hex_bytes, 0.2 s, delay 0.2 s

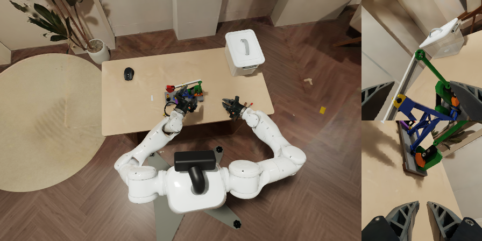R 275 1192 551, -62 45 64, 14 -74 65, 20. L 54 1067 555, 45 19 88, 64 62 -46, 85. Camera 1280, 0 94 33, 100 0 0

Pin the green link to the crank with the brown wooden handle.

74B7E479B9237996C8C30800800800800800800000
